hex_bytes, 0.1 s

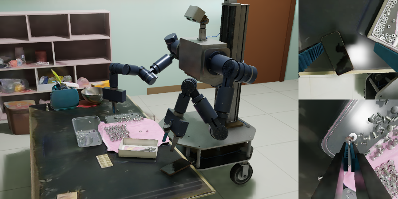R -235 798 1952, -1 100 -1, 87 0 -49, 4. L 93 736 1373, -29 95 -7, -33 -3 94, 91. Camera 848, 0 34 94, 100 0 0

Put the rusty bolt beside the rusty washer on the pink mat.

72998982A8027CF80EFFF80080080080080080001B
